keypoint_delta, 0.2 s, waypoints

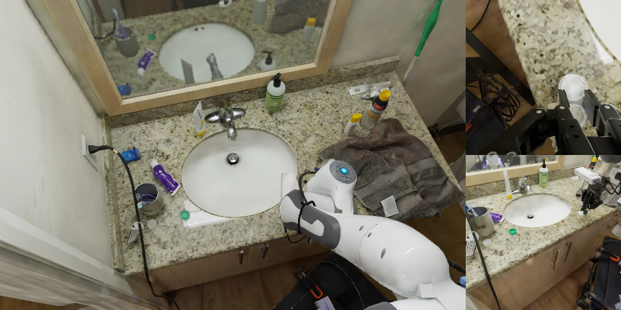R 197 1122 355, -19 98 0, 11 3 99, 23. Camera 1172, 0 89 45, 100 0 0

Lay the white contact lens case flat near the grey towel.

R537510516498501529494499487
